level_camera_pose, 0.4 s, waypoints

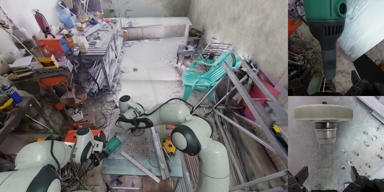R -141 981 605, -2 100 -1, 74 1 -67, 88. L -376 1021 373, -8 99 -10, 73 -1 -69, 86. Camera 1107, -1 71 70, 100 2 0
R465745401498600499574501433088 L406755343492599490573499431086

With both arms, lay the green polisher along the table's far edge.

R463749405500600499573499432088 L406755347493599492573500432086
